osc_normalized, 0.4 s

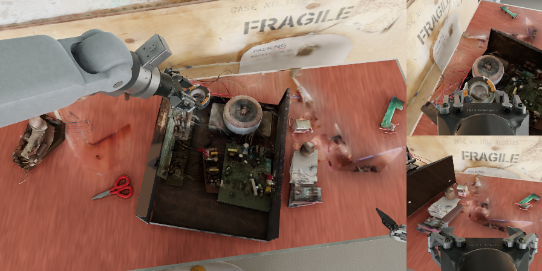R 300 -475 140, 76 27 -58, 34 -94 0, 102. L 543 -1 211, 23 -55 -81, -91 -41 2, 59. Camera 157 -4 914, 37 -2 -93, -1 -100 1

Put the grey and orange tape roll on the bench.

[0.000, 0.000, 0.000, 0.000, 0.000, 0.000, -1.00, 0.005, 0.705, -0.060, -0.046, -0.004, -0.077, 0.63]
